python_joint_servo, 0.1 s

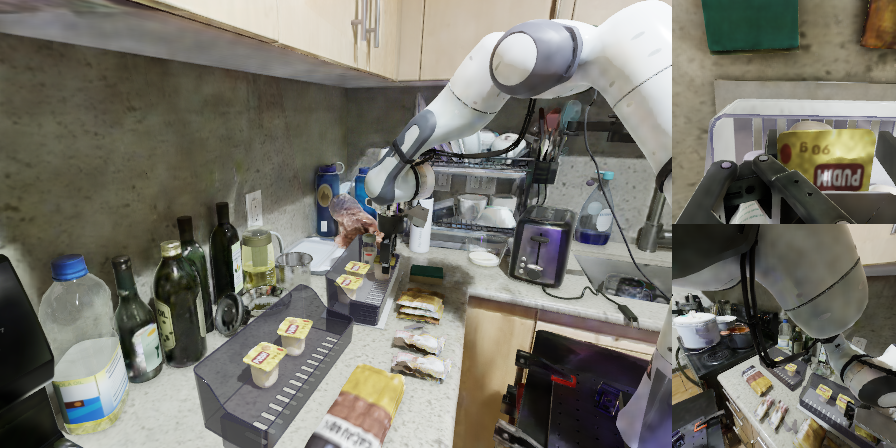R joints -22 40 -6 -100 5 140 -47, 588 -303 49, -1 0 -100, -27 96 0, 73. Camera 200 578 487, 52 -80 -31, -84 -55 1
arm.servo_j([-0.388, 0.702, -0.097, -1.747, 0.090, 2.441, -0.819])
arm.gripper.move(0.073)

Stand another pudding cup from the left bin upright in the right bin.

arm.servo_j([-0.392, 0.683, -0.094, -1.755, 0.094, 2.439, -0.828])
